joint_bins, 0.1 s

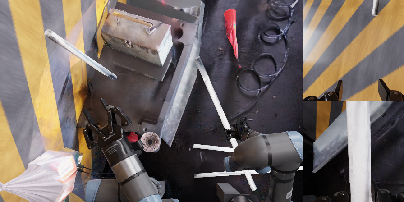R joints -81 -134 -144 31 114 -18, 425 -206 775, 28 46 -84, 56 -79 -25, 32. L joints -87 -66 -85 -31 118 167, 408 268 1718, 85 53 -3, -52 83 -20, 57. Camera 298 4 2526, 16 13 -98, 3 -99 -13

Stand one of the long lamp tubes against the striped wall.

134 142 128 119 127 130 1 128 128 128 128 128 128 168
